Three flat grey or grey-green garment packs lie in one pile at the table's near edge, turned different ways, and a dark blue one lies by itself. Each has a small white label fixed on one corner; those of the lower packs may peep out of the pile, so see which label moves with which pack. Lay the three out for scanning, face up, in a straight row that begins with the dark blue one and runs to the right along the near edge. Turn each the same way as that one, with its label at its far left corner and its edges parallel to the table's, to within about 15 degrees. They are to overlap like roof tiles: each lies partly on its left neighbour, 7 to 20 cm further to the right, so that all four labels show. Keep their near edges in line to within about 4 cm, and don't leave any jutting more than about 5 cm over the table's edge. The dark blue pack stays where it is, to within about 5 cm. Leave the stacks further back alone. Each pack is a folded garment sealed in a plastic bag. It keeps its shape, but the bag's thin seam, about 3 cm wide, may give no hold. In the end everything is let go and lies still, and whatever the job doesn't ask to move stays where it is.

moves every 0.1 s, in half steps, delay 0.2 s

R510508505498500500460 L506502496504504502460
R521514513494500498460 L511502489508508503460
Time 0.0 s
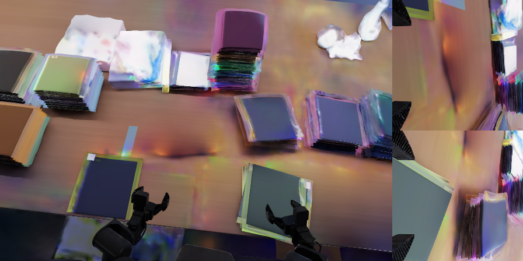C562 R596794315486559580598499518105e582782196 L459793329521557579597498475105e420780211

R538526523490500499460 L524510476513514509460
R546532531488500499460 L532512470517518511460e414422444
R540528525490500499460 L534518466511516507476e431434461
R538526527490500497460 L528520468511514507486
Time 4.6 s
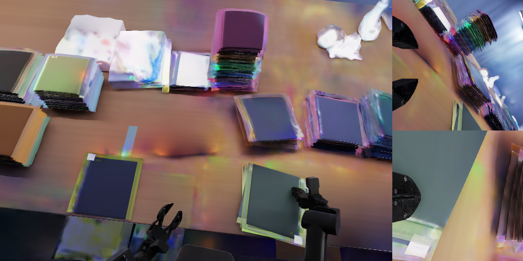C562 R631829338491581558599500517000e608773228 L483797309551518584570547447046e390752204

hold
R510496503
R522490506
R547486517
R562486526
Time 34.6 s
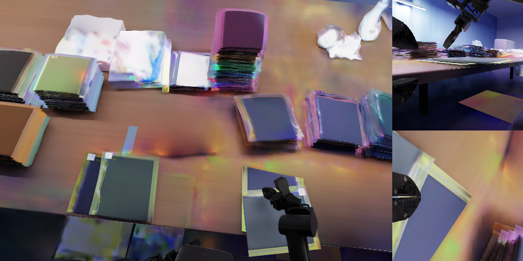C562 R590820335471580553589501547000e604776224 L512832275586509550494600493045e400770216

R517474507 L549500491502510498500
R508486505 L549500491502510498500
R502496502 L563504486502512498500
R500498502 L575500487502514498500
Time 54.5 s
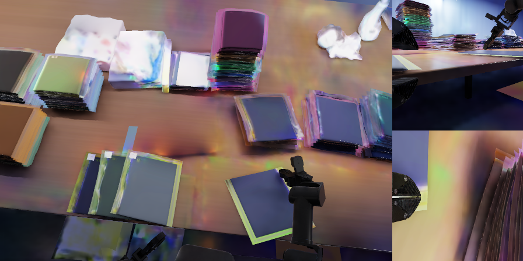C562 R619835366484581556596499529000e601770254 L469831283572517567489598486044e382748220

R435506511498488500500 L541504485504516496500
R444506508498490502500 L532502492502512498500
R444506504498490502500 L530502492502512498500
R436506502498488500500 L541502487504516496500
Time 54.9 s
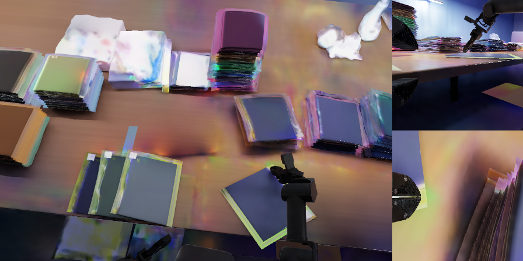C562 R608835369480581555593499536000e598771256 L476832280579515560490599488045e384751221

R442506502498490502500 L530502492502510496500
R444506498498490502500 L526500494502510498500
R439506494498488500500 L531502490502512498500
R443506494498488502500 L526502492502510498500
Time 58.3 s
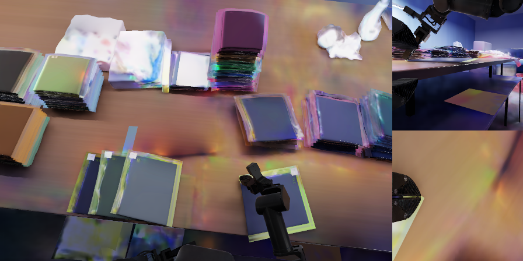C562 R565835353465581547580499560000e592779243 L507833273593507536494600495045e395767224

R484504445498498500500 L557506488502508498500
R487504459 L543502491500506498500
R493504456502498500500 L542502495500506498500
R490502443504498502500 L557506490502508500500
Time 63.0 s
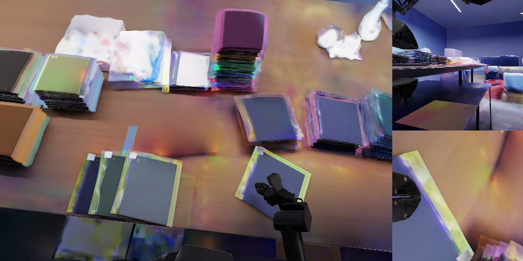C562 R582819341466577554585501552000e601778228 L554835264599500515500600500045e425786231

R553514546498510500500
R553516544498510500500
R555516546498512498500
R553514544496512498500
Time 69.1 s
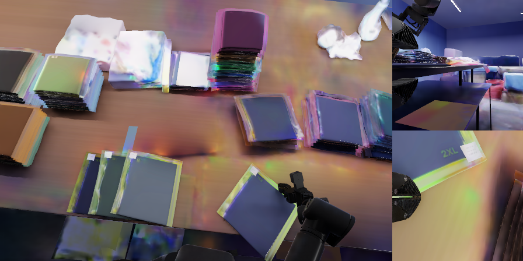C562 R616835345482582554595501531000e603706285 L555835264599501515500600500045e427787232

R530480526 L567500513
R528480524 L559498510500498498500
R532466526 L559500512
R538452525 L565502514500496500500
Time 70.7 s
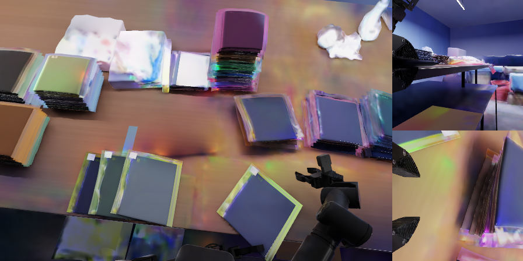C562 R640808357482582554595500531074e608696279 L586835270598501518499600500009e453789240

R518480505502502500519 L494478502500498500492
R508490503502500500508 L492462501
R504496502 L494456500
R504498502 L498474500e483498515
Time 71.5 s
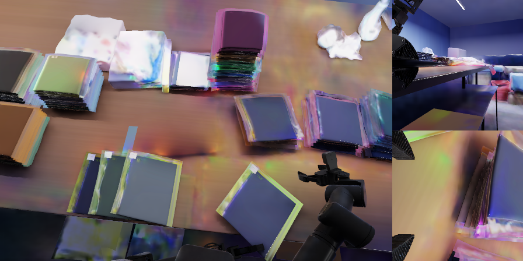C562 R642805358482582554595501531106e608695278 L585828270598501519499600500009e447789242

L498484500
L498486500
L498488500
L498488500
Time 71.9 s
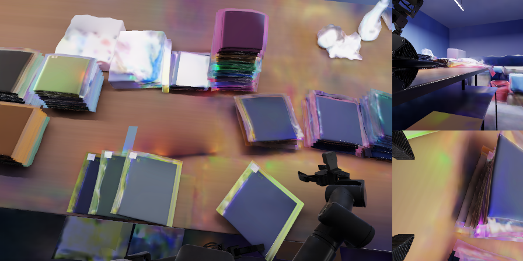C562 R643805358482582555595500531106e608695278 L584824270598501518499600501009e445789242

L498490500e493498517
L498494500e495498516
hold
hold
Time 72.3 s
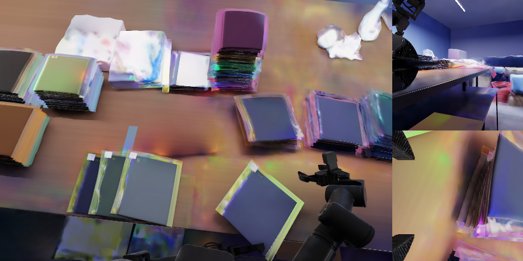C562 R643805358482582555595500531106e608695278 L584823270598501519499600500009e444789243

hold
hold
hold
hold
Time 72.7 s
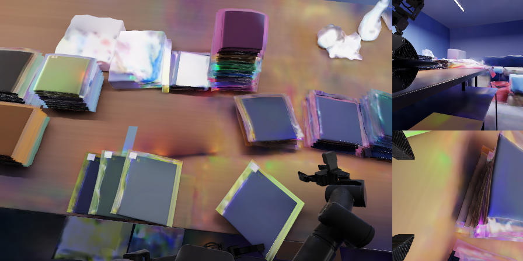C562 R643805358482582555595500531106e608695278 L584823270598501518499600500009e443789244

hold
L482500505500498500492
L464500508500496500492
L445502512500492500492
L433500513500488498492
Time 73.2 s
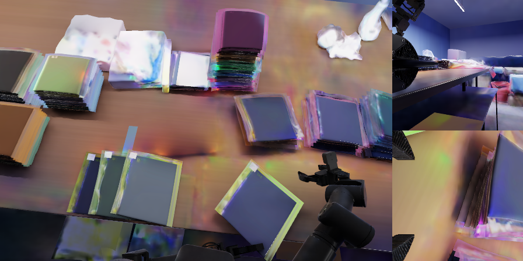C562 R643805358482582555595500531106e608695278 L581822271598501519499600500009e441789243

L431500513498488498492
L431500513498490500492
L431498515500490500492
L429500515500488500492
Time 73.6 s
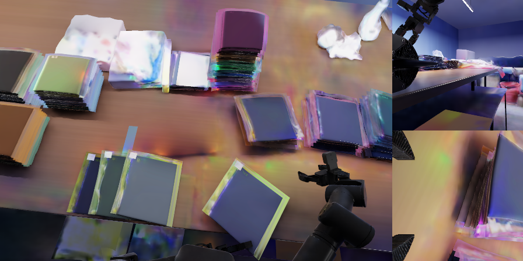C562 R643805358482582555595500531106e608695278 L566823274596500527500600500009e429787240

L456500507500492500492
L454500507500492500492
L441496510500490500492
L427504513500488502492
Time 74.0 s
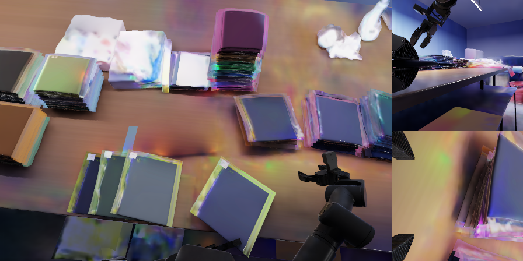C562 R643805358482582555595500531106e608695278 L556823276595500533500600500009e421785237

L456502507500492500492
L454502507500490500492
L438500508500486502492
L424506507498484504492
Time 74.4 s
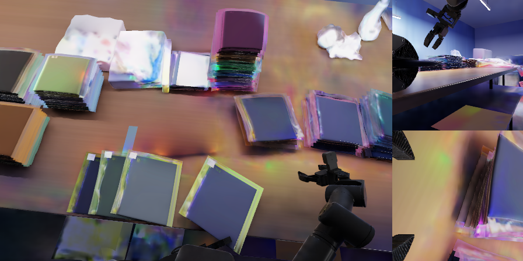C562 R643805358482582555595500531106e608695278 L545823278592501539499600501009e413781234

L454502503500490502492
L456502503500490502492
L440502506500486502492
L424508505500482504492
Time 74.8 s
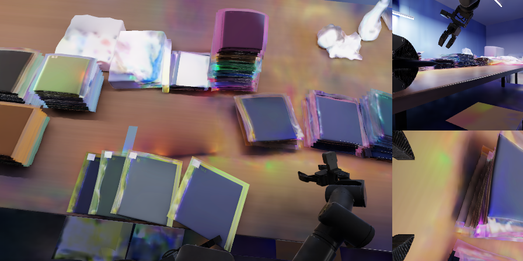C562 R643805358482582555595500531106e608695278 L532823280588502548497600501009e406777229

L454504501500490502492
L454502501500490502492
L438500508502486502492
L424508507500482504492
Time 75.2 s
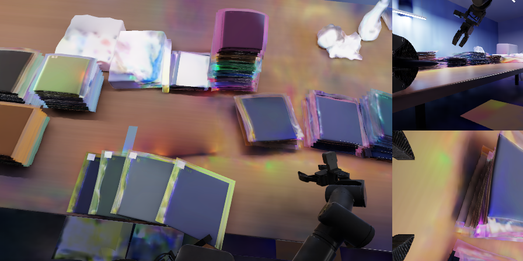C562 R643805358482582555595500531106e608695278 L522824281583503555496600501009e402773226

L454504503500490504492
L456504501500490502492
L438504506500486502492
L428510505500484504492
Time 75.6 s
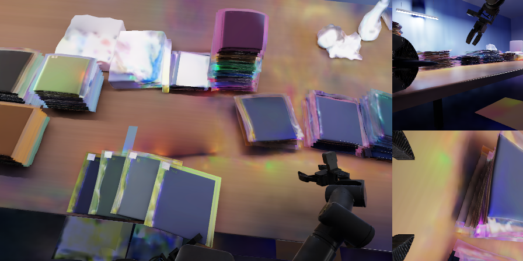C562 R643805358482582555595500531106e608695278 L509824283577504564494600501009e397769223

L438518504500486504492
L448530504500490504492
L464542502500494504492
L476548502
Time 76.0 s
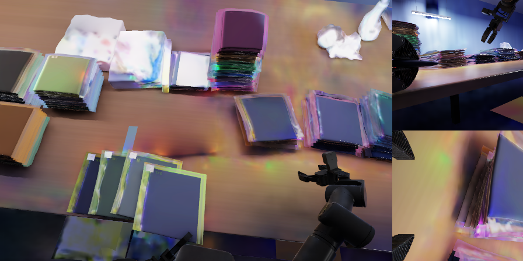C562 R643805358482582555595500531106e608695278 L498826284571505571492600501009e395766221

L488538501
L492526503
L496510502502500500529
L498504502500500500529
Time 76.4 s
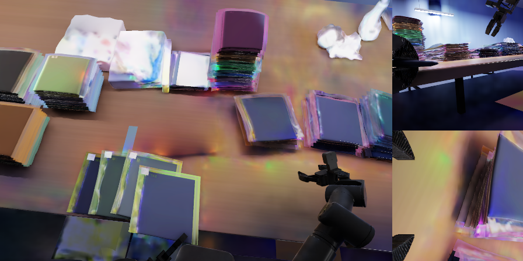C562 R643805358482582555595500531106e608695278 L493835284569506572491600500009e396767220

L500502502500500500524
L500502500500500500510
hold
hold
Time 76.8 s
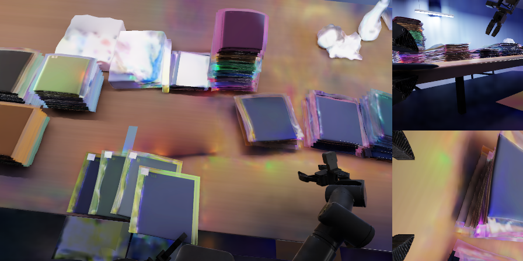C562 R643805358482582555595500531106e608695278 L493834284569506572491600501035e397768220

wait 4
L493502484496500500500
L484502471494500498500
L473500452492500499500
L466502438490500499500
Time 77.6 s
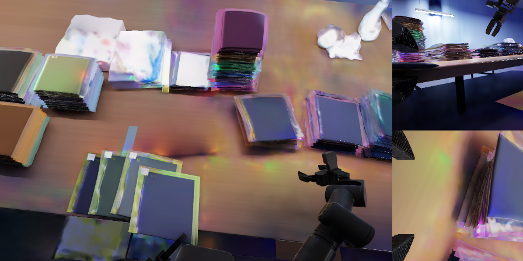C562 R643805358482582555595500531106e608695278 L492835282569506572492600499037e395766220

L475502452490500499500
L466498470488500505463
L450490479488500507463
L437488490487500511474
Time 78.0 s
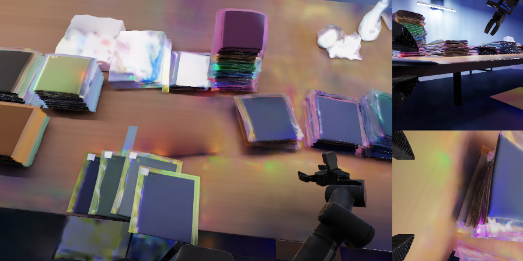C562 R643805358482582555595500531106e608695278 L486835273569511572492599493032e392761218

L436486502485500515493
L453486523489500511500
L470488536492500507500
L490492555
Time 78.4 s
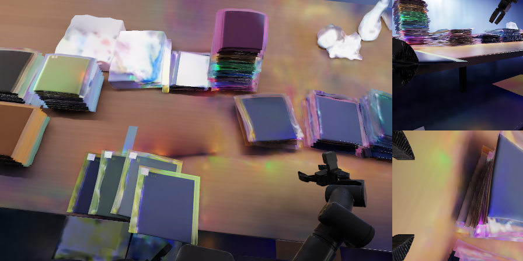C562 R643805358482582555595500531106e608695278 L473833273567524570483597482000e383751223

L502494562
L505494546
L503496538
L502500536
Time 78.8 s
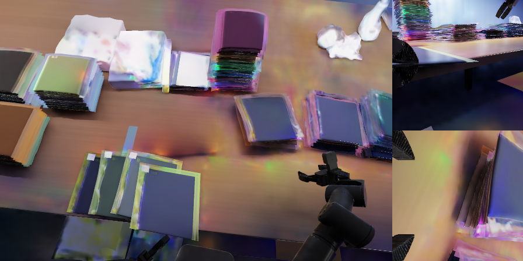C562 R643805358482582555595500531106e608695278 L473832283567526570482596481000e381748227

L500498536
L500500528
L502500524
L501500514
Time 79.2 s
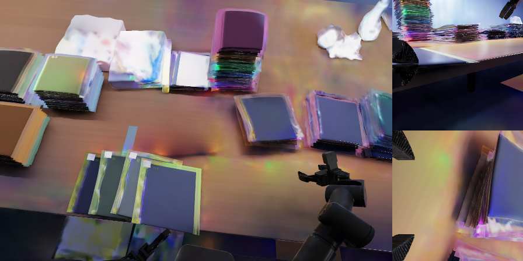C562 R643805358482582555595500531106e608695278 L473832288567526569482597481000e381748228

L499498512
L499500512
L499500516
L499500518
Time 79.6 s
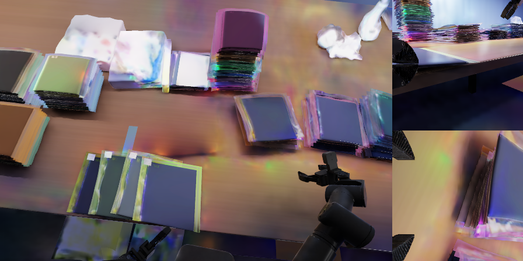C562 R643805358482582555595500531106e608695278 L474832291567526569482597481000e381749229

L501500516
L501500510
L500500504
hold
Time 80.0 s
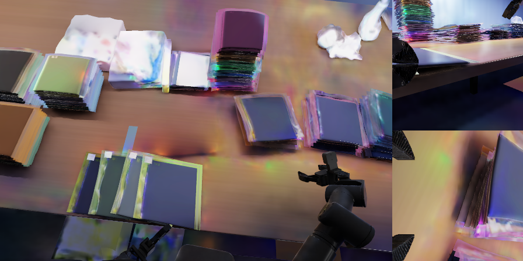C562 R643805358482582555595500531106e608695278 L474832294567526569482597481000e381749230

hold
L491494491
L485490481
L473480460
L466472446
L479484459
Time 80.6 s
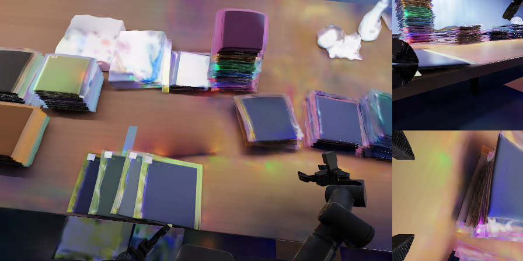C562 R643805358482582555595500531106e608695278 L471829291567525570482597482000e380746230

L476482476498502500540
L465468480500500500540
L457462483498500502540
L459460485498500500540
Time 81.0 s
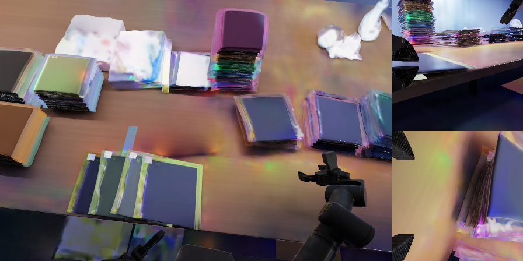C562 R643805358482582555595500531106e608695278 L466825286567525570482597482017e377739232

L469470490500502500540
L479480491498502500540
L490490495498500500540
L498498494500500500529
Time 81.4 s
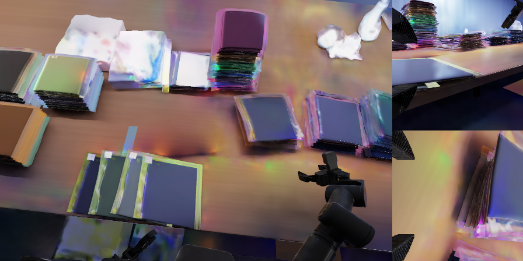C562 R643805358482582555595500531106e608695278 L458818284567525570482597482070e374729237

L500500496500500500517
L500500496500500500507
hold
hold
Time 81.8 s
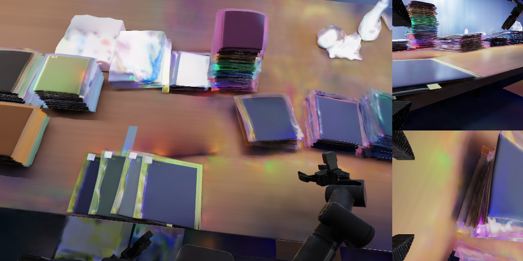C562 R643805358482582555595500531106e608695278 L458817283567525570482597482105e374727238

hold
hold
hold
hold
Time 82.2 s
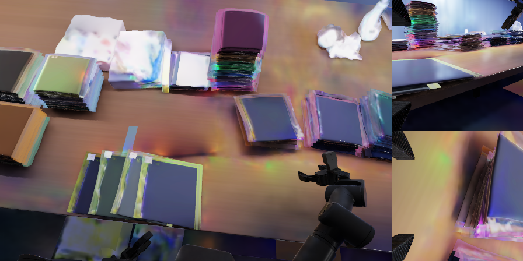C562 R643805358482582555595500531106e608695278 L458817283567525570482597482106e374727238

hold
hold
hold
hold
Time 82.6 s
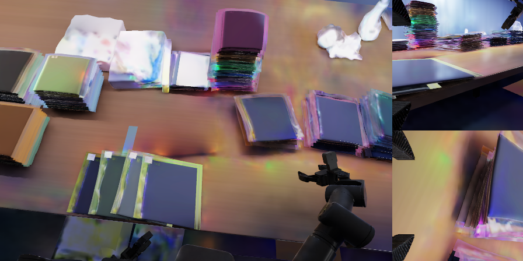C562 R643805358482582555595500531106e608695278 L458817283567525570482597482106e374727238

hold
hold
hold
hold
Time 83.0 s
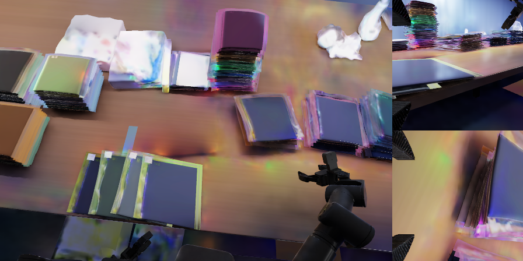C562 R643805358482582555595500531106e608695278 L458817283567525570482597482106e374727238

hold
hold
hold
hold
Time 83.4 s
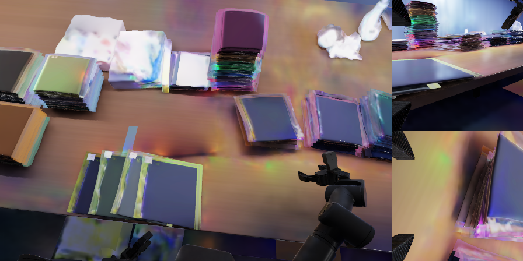C562 R643805358482582555595500531106e608695278 L458817283567525570482597482106e374727238

done
